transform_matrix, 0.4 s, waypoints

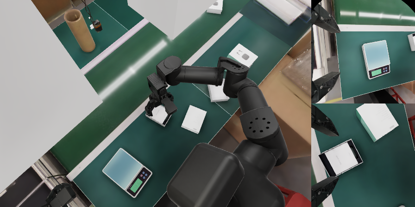R 377 -193 59, -18 5 -98, 24 97 0, 108. L 341 334 160, -3 -37 -93, -100 9 0, 108. Camera 166 59 1075, 24 -25 -94, -72 -69 0
right matrix: -0.953 0.242 -0.180 0.377 0.237 0.970 0.049 -0.193 0.187 0.004 -0.982 0.059; gripper: 0.108
left matrix: -0.090 -0.995 -0.031 0.341 -0.924 0.095 -0.371 0.334 0.373 -0.005 -0.928 0.160; gripper: 0.108

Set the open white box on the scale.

right matrix: -0.960 -0.224 -0.167 0.382 -0.221 0.975 -0.038 -0.190 0.171 0.000 -0.985 0.069
left matrix: -0.090 -0.995 -0.031 0.341 -0.923 0.095 -0.372 0.334 0.373 -0.005 -0.928 0.160
